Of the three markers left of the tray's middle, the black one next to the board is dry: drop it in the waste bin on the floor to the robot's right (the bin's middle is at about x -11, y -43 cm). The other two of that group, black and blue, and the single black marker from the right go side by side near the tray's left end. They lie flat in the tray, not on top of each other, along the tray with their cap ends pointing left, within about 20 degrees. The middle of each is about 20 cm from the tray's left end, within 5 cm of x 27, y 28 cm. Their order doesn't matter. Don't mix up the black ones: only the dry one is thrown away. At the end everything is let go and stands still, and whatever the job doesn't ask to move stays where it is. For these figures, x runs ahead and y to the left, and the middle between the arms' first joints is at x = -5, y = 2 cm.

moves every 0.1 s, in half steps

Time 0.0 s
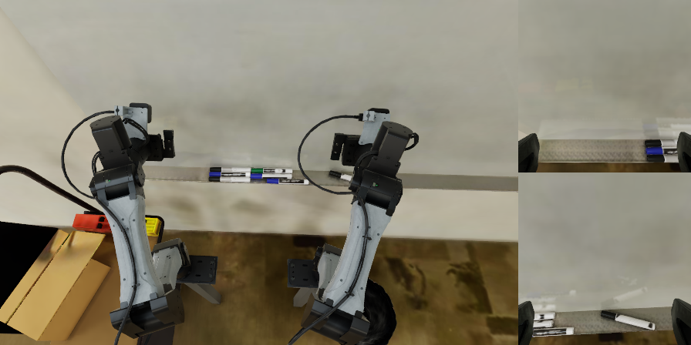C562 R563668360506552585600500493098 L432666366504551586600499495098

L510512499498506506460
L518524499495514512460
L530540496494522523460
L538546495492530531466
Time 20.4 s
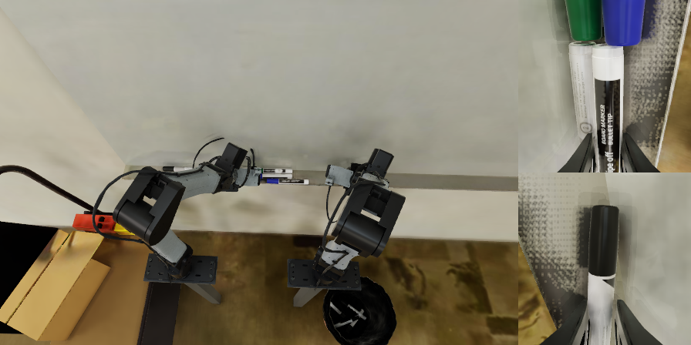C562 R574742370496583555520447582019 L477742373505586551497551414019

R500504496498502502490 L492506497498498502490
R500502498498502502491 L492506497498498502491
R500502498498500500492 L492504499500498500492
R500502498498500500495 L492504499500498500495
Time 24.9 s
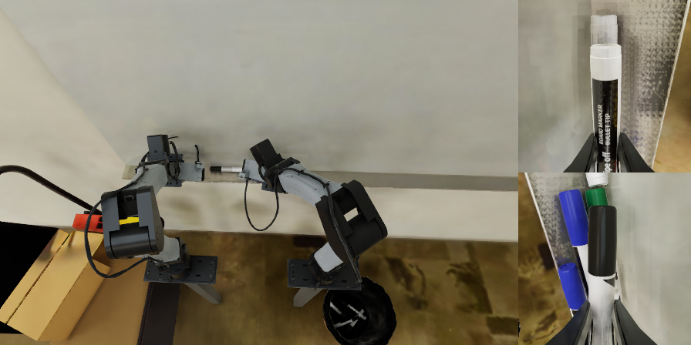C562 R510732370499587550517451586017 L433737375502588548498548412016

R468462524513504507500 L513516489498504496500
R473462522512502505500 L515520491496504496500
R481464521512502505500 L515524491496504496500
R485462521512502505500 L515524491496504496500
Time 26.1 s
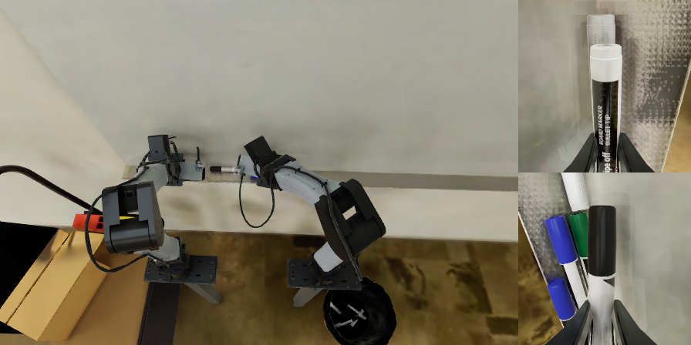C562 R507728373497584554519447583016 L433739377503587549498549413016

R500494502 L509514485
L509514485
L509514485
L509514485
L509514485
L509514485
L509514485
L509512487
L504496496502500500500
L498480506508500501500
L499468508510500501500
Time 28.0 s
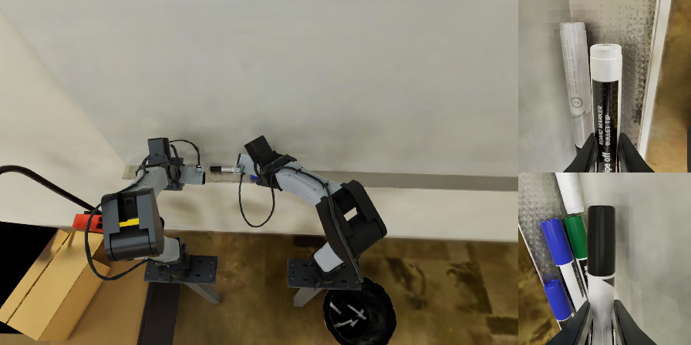C562 R507727373497584555519447582016 L434739372503589545498545411016

L502480494
L502478500
L502476506508502499500
L501476508508502499500
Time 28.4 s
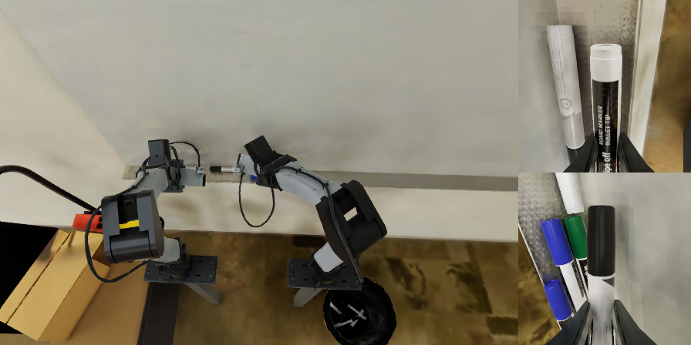C562 R507727373497584555519447582016 L434739370503590543498543410016

L501476510508502499500
L501474512508502499500
L501474512508502499500
L501474514510502501500
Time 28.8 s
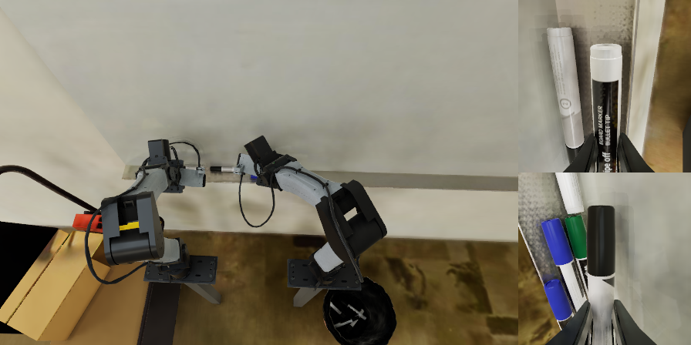C562 R507727373497584555519447582016 L434739370504590544498544410016

L501478514508502501500
L499486512
L499490510
L499490508
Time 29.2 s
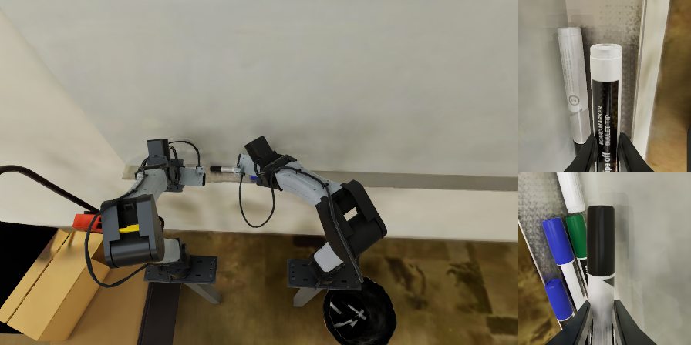C562 R507728373497584555519447582016 L434737370504589546497546411016

L499492508
L498494506
L500496504
hold
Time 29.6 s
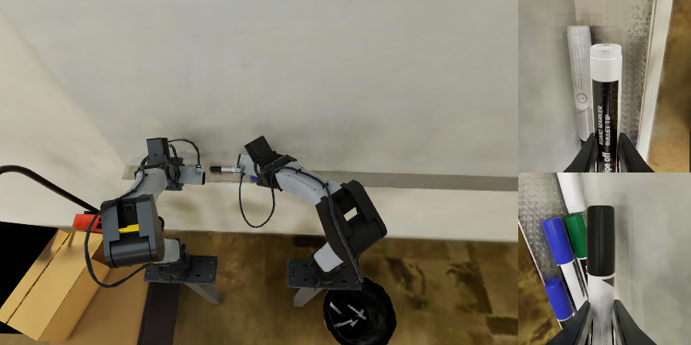C562 R507728373497584555519447583016 L434736371504588546497547412016

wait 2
L498506504
L499512510
L499512510
L501520508
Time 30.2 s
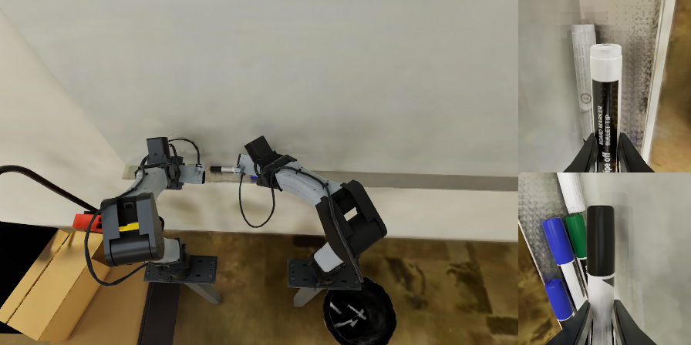C562 R507728373497584555519447583016 L434736372504588547497547412016

L501522508
L500520506
L502524504
L502524506
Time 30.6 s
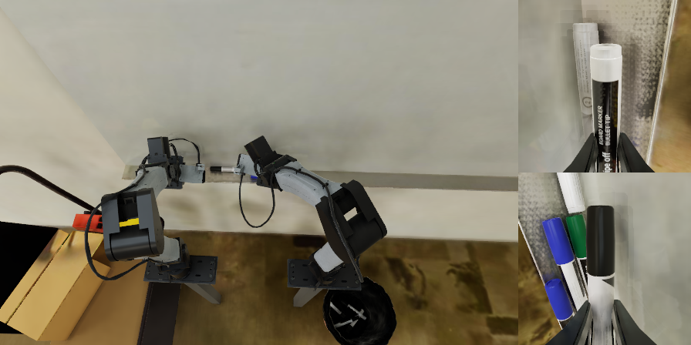C562 R507728373497584555519447583016 L434738374504588548497548412016

L502522502
L502518498
L502516498
L502516498
L502514498
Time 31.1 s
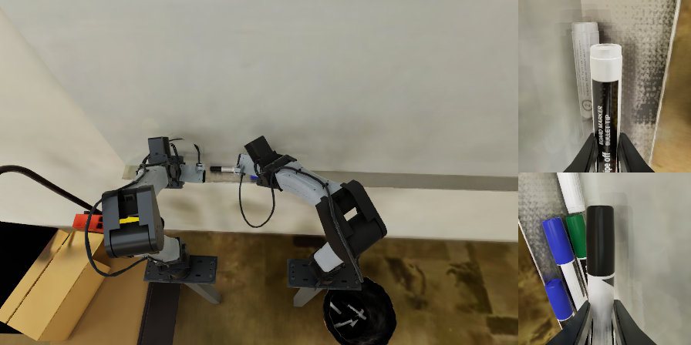C562 R507728373497584555519447582016 L434739374504588548497548412016

L502514496
L502512496
L502508496
L502508496
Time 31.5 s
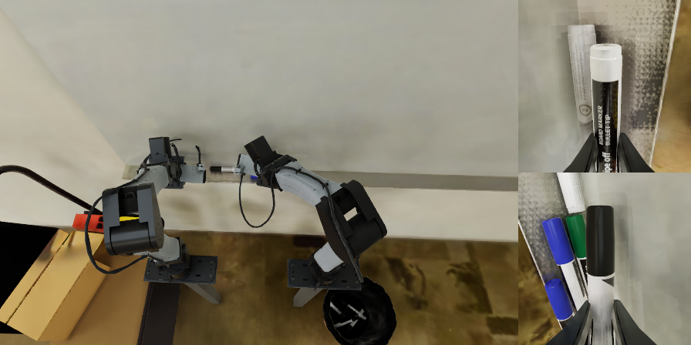C562 R507728373497584555519447582016 L434740375504588547497547412016

L500506496
L500506496
L500504494
L500504496
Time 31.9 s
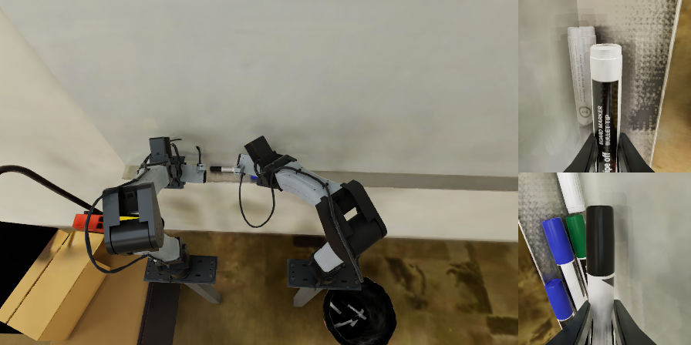C562 R507728373497584555519447582016 L434740375504588547497547412016

L498504496
L498504496
L498504496
L500504496
L500504496
L500504496
L500502496
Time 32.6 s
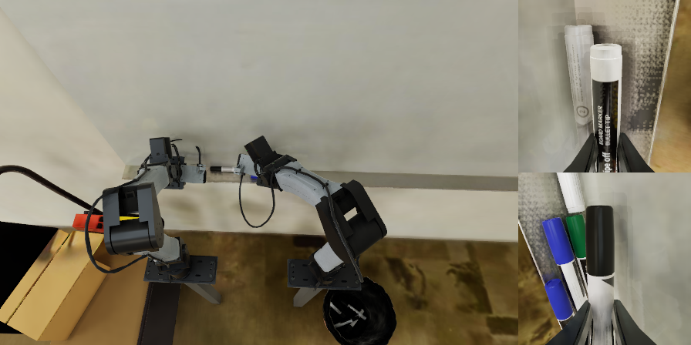C562 R507728373497584555519447582016 L434740374504588547497547412016

hold
hold
hold
L500500498500500500514
L500500500500500500512
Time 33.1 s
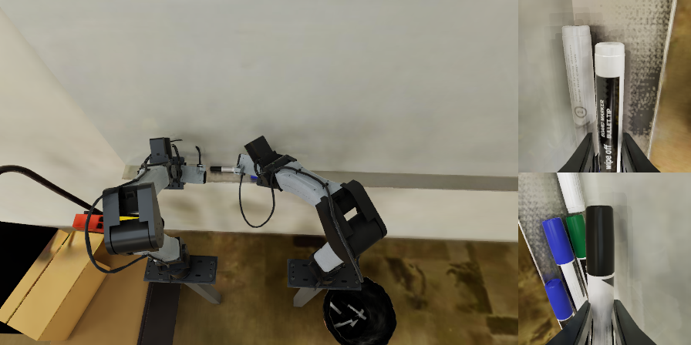C562 R507728373497584555519447582016 L434740374504589546497546411024

L500500500500500500507
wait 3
L500490504504500500500
L498480506508500501500
L499468508512500501500
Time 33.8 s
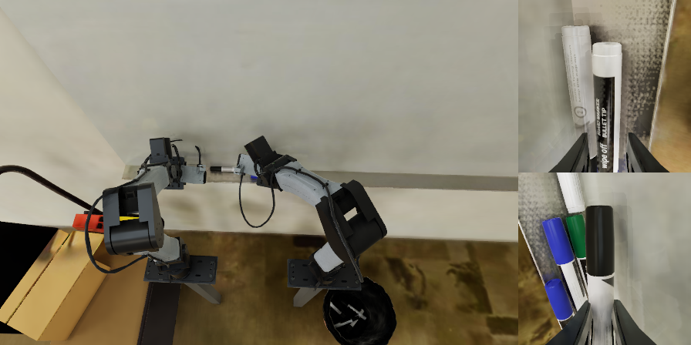C562 R507728373497584555519447582016 L434740374504588547497547412028

L499456508516500501500
L498450506516500501500
L500450502514500501500
L501456492510500501500
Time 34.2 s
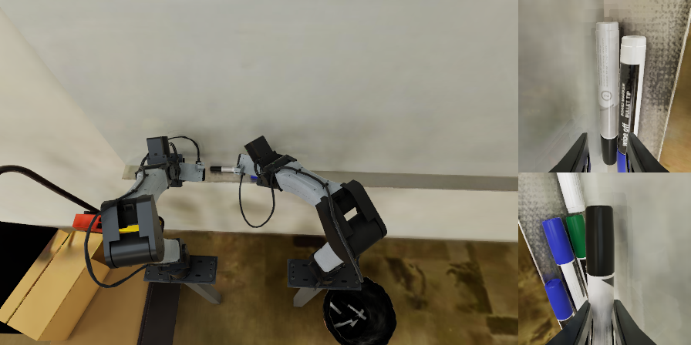C562 R507728373497584555519447582016 L434734375503585553497553416028

L503456490510500501500
L473458486502496500500
L445464482492492499500
L450466495496494498500
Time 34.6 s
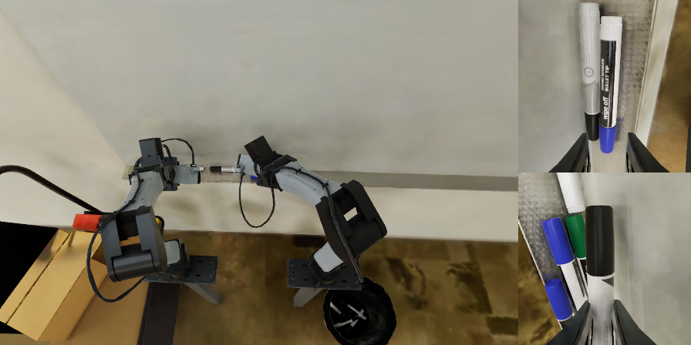C562 R507728373497584555519447582016 L430731370500587549501549413028

R480498499498498500500 L445448514504496500500
R460496499496494500500 L438450508502496498500
R448494500494492502500 L428450505500494498500
R428492507494492502500 L426450507502494500500
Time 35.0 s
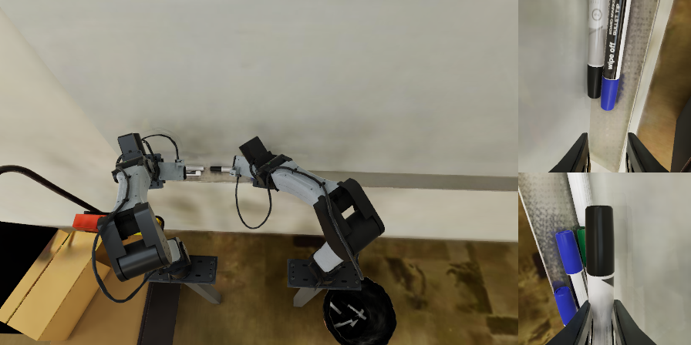C562 R502727372495585553516448584016 L419726368498589546509546411028

R412492508494492504500 L426450505506492500500
R402494507492492505500 L426450503506490500500
R402496509492494505500 L426450501508488499500
R403496511494496504500 L424452501508486501500
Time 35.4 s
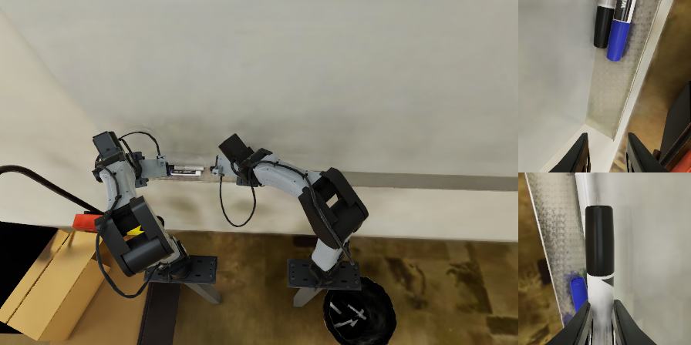C562 R488727372492586550510451586016 L407721366493589545518545413028

R400498509494496504500 L422452499508486501500
R402500507494496504500 L422452499508486501500
R402500509494496504500 L420450498508486501500
R402502509494496502500 L420450498508486501500
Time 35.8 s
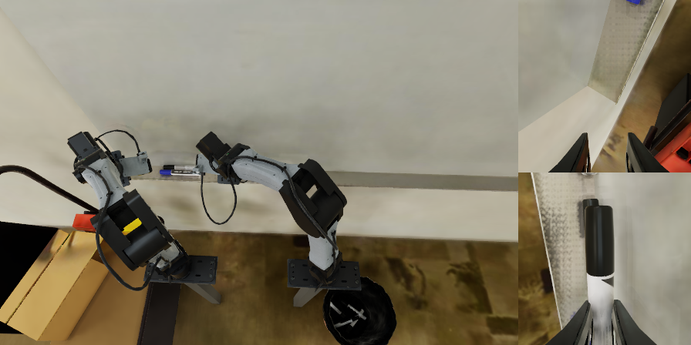C562 R473726374489587548506453588016 L394717364487589544529546416028

R400504507494496502500 L420452498508486501500
R400506505494496504500 L422452497508484501500
R402506503492496505500 L421454495506484502500
R404508497494498502500 L432456497506488502500
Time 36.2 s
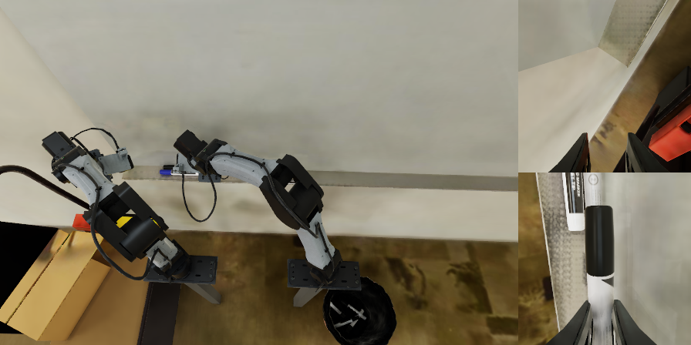C562 R458726375487588545503455589016 L381712362482588543538547420028

R401512491494498504500 L442462500506490502500
R401516485494500502500 L450464499506492502500
R407518482 L466470502506496502500
R415518482 L478476504506498502500
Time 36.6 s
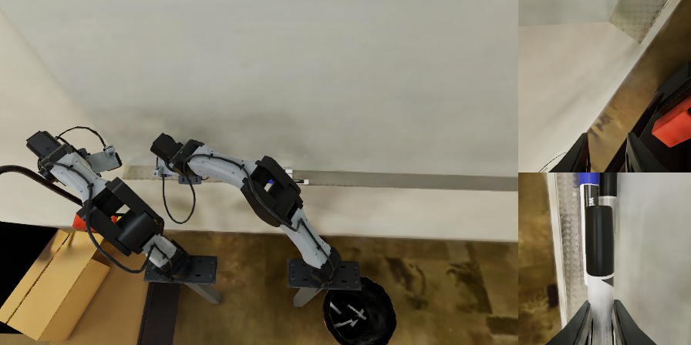C562 R443727372485589543501457590016 L375710361479588543542547422028

R429518483 L488480507506500502500
R443516488 L490480507506502502500
R455516493 L490480507506502502500
R468522500 L490480507506502502500
